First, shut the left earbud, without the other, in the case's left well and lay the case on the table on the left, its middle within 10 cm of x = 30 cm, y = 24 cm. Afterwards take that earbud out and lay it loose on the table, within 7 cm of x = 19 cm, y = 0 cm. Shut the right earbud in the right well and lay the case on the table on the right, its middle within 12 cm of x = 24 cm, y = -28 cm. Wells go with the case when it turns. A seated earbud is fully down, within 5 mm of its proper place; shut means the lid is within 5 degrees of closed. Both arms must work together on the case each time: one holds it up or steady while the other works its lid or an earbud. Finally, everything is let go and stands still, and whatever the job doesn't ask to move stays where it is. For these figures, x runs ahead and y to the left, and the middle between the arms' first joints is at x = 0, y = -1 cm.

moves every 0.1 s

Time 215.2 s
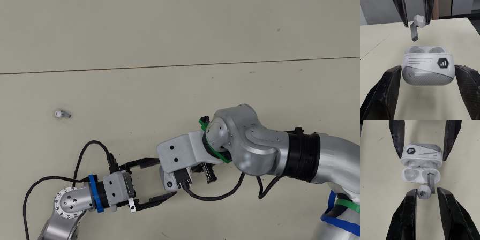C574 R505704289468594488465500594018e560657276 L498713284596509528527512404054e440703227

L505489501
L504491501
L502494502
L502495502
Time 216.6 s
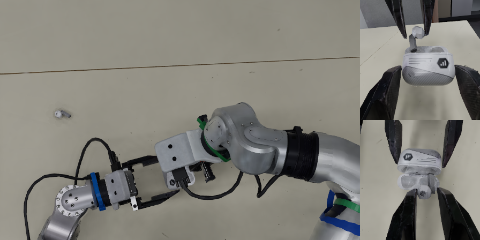C574 R504704289467594488464500593018e559657277 L499710285596508528527513404054e439702228

R499504500
R498505499
R497506499
R499505499
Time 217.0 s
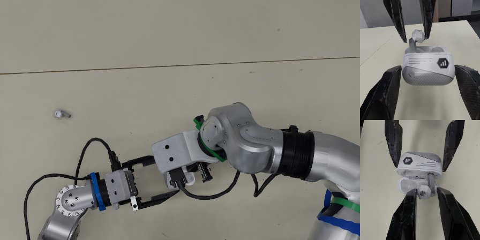C574 R503705289468594487463500593018e558657277 L499710285596508528527513404054e439702228

R500504500
R500503499
R501502499
R501502499
R501502500
R501502499
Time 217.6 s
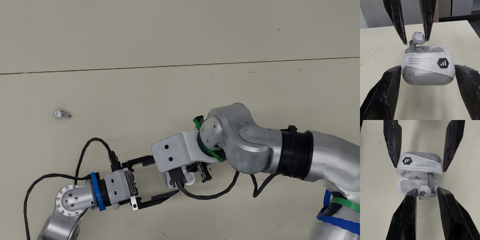C574 R503705289468594487464501593018e558657277 L499710285596508528527513404054e439702228

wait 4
R500501503
R501502506
R500502509499501499500
R500503509
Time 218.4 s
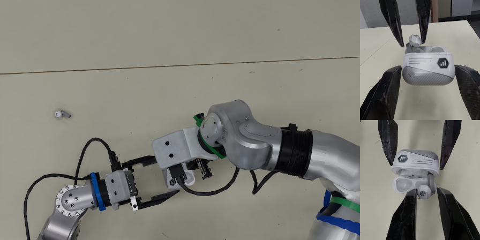C574 R503706290468594486464502593018e558658278 L499710285596508528527513404054e439702228

R500502507
R500500505
R500500504
R501500503
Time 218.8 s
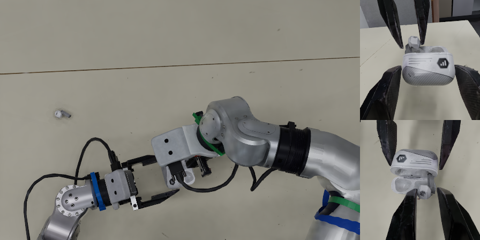C574 R503706291468594485464503593018e557658278 L499710285596508528527513405054e439702228

R501500503
R501500503
R501500503
R500500503
R501500502
hold
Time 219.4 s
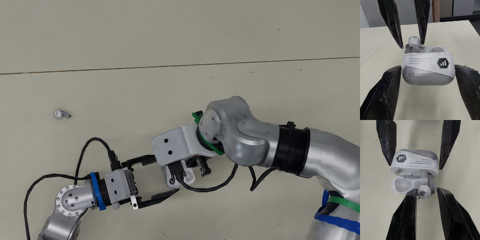C574 R503706291468594485464503593018e557658278 L499710285595508529528512405054e439702228

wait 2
R499500501
R498501501
R496502500
R494502499
R493502497
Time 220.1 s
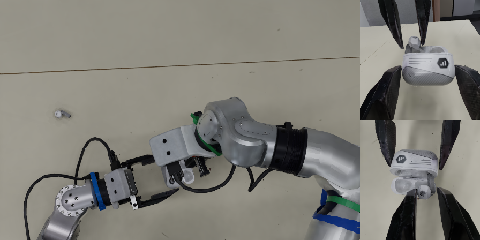C574 R502707291469594486465503593018e556658278 L498711286595508529528512405054e439702228

R492502495
R493501495
R494501496
R496500497
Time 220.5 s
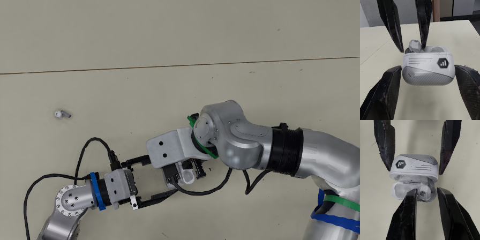C574 R501707290469594487465502594018e555658279 L499711285595508529528512405054e439702228

R497500497
R497500498
R497500498
R498500498
R498500499
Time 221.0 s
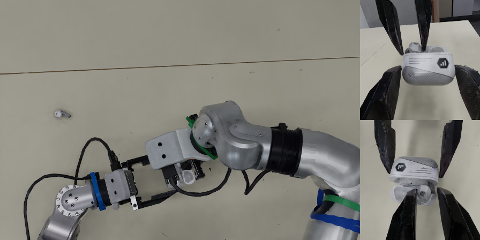C574 R501707290469594486465502593018e555658279 L499710285596508528527513405054e439702228

hold
hold
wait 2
R500500500500500501514
R500500500500500501510
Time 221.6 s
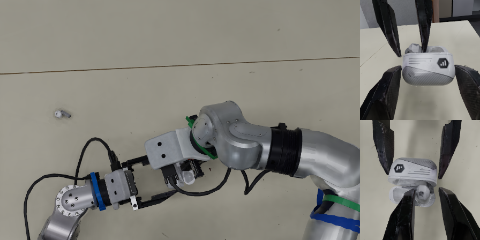C574 R500708290468594486465502594025e555659279 L499710285596507528527513405054e439702228

R500500499499499500506
R500499498 L499503501
R501499498 L499502501
L499502501
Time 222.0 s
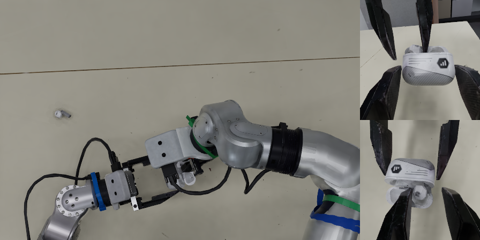C574 R500707290468594486465502594028e555659279 L499710285596507528527513405054e439702228

R502499499 L499502501
R504498500 L499502501
R508495501 L499502501
R511492502 L499502500
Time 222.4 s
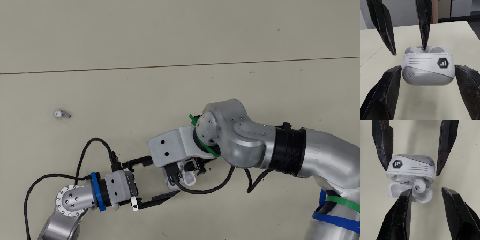C574 R502706291468594486465502594028e557658278 L499710285596507527526513404054e439703228

R510489501500501504500 L500499500500501497490
R507487500498501507500 L500496500500501493490
R508489497497502510500 L501494500500501490490
R510494494496502511500 L501492499500501489490
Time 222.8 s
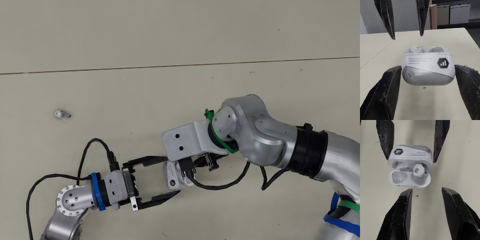C574 R506703292461591486468500595028e563658275 L499709285596500526526511404054e441704228

R512500492497502511500 L500492499500502490490
R509502492497501511500 L500492499500502490490
R505501493498500508500 L500495500500501493490
R502501493498500508500 L501494500501501492490
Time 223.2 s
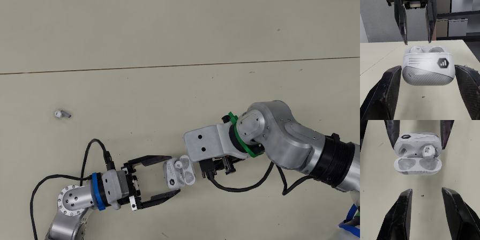C574 R510704290452586485470500596028e570661271 L499707284596490525526507404054e443705228

R501502492498501509500 L501493499501501492490
R501503493498501507500 L501494499501501493490
R496500494498501508500 L501494499500501493490
R492499495498501510500 L501494499500502492490
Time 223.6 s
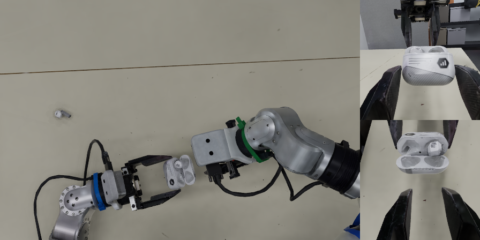C574 R510705289444582485472499596028e573663268 L500705284595482525526506404054e445707228

R492497494497503511500 L502492499500502490490
R491494495498503512500 L502492499500502489490
R493495495498501508500 L502494499500501493490
R496497496499500505500 L501497499501501496490
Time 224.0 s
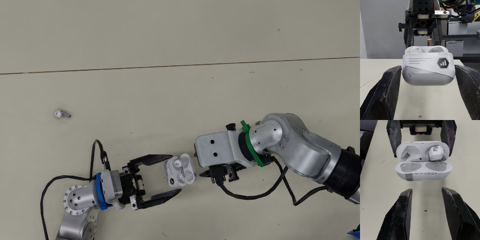C574 R508704288436575486475497597028e575665267 L500703284593473523525503403054e447708229

R498498497
R499499497
R499500498
R500500498 L502499500
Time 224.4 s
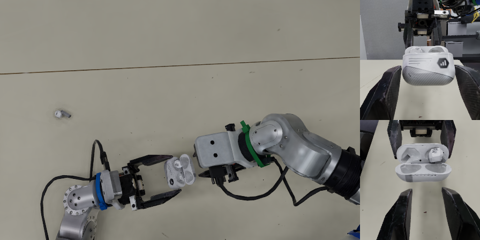C574 R508704288435575486475497597028e575665266 L500703284593472523525504403054e447708229

R500500498
hold
hold
hold
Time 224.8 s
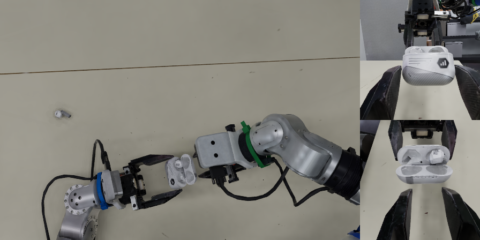C574 R508704287435574485475497597028e576665266 L500703284593472522525504403054e448708229

R498498498500500502485
R496495497500500504485
R495492497501500504491
R495490498
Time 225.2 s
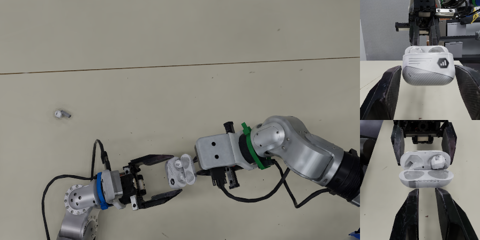C574 R507702286432572485475497597014e576665266 L500703284593471522525504403054e448708229

R495489498
R493487498
R492488497
R490490497
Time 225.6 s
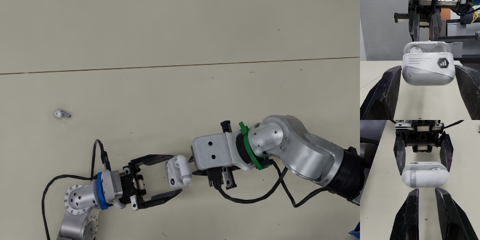C574 R505698286432572486475496597014e575663267 L500703284593471522525504403054e448708229

R490493497
R491495498
R494498499
R497499500
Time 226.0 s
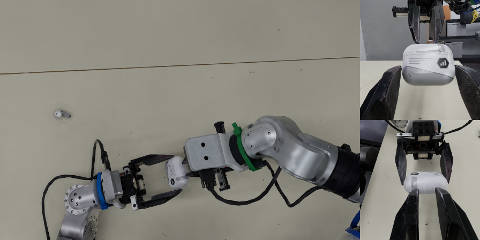C574 R503697285432572485475496597014e574663268 L500703284593471522525504403054e447708229

hold
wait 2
R513501505503501502500 L488502501496497507490
R527503509506501504500 L477505502493493513490
R531515511508501505500 L468506504491491516490
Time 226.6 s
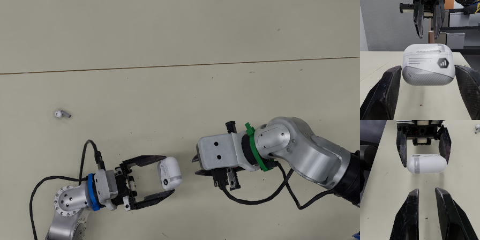C574 R508698286429570488478494597014e577664264 L496705284595483526527502404054e443705227

R525524511510500506500 L468507506491490514490
R515521509508500504500 L476505505494492509490
R509511506506499502500 L474508506493492510490
R503503503504499500500 L470510507492491513490
